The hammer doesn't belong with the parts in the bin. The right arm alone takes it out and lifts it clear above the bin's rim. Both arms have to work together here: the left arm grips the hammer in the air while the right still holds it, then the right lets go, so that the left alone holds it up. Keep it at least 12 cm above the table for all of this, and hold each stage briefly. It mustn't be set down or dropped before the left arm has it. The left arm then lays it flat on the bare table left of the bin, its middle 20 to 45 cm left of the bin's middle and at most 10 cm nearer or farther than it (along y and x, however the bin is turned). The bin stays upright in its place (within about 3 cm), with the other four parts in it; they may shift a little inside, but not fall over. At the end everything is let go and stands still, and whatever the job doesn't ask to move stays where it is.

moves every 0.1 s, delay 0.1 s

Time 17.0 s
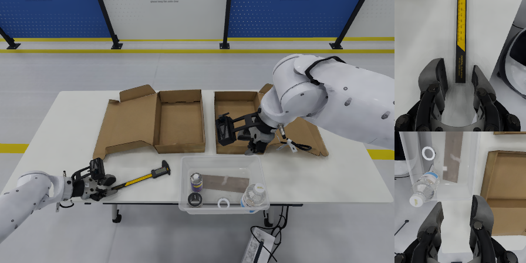C554 R534628326478598503494496600041e606561271 L421687320570565530540499408037e384601236

L492468497
L491456496
L490453497
L491457496
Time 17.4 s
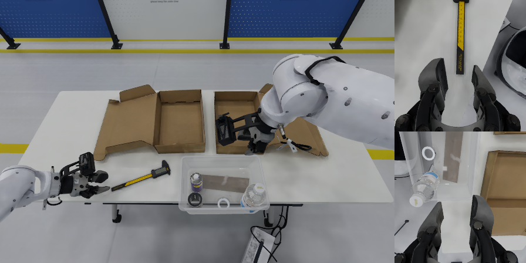C554 R534628326478598503494496600041e606561271 L417674319569566529540499408037e379592233

L494471497
L496481499
L500492499
L500496501
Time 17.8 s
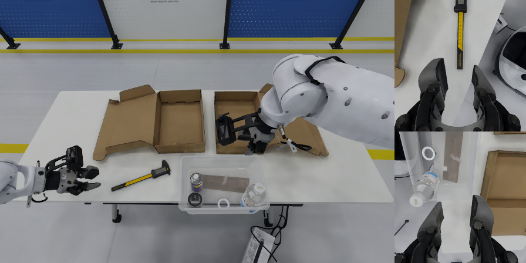C554 R534628326478598503494496600041e606561271 L415664317569566529540499408037e376585229

hold
hold
hold
hold
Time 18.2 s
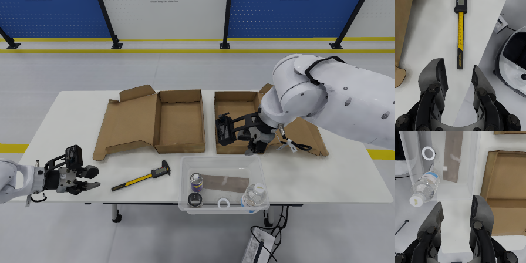C554 R534628326478598503494496600041e606561271 L415663317569566529540499408037e376585229

hold
hold
hold
hold
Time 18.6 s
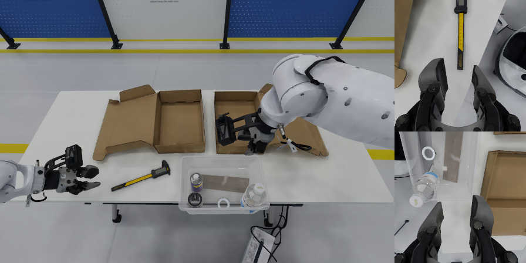C554 R534628326478598503494496600041e606561271 L415663318569566529540499408037e376585229

hold
hold
hold
hold
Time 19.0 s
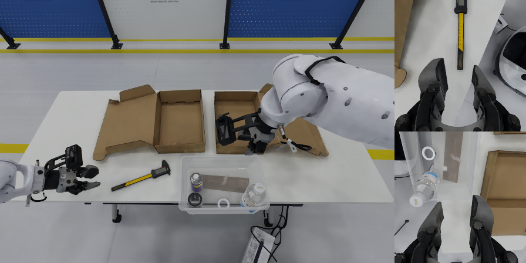C554 R534628326478598503494496600041e606561271 L415663318569566529540499408037e376585229

done
